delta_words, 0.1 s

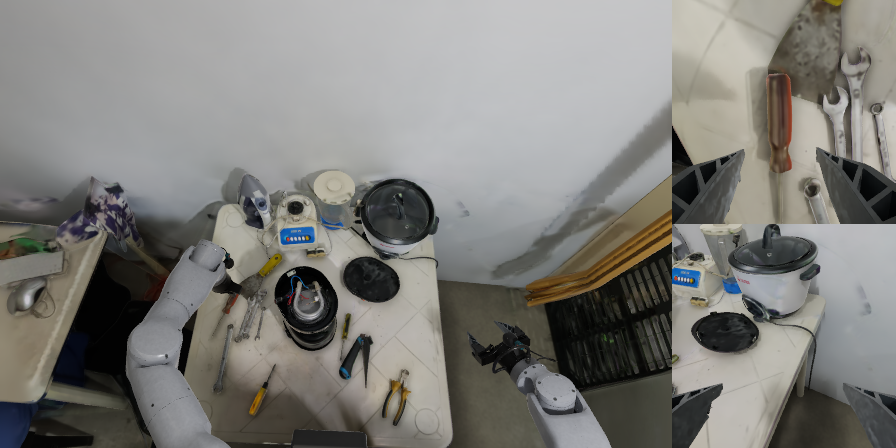R 407 1084 286, -29 56 78, 94 0 35, 82. L -345 1252 443, 1 100 1, 93 0 -37, 49. Camera 1344, 1 87 49, 100 -1 0

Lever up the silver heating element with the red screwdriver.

L down 1 tipaway 0 close 1
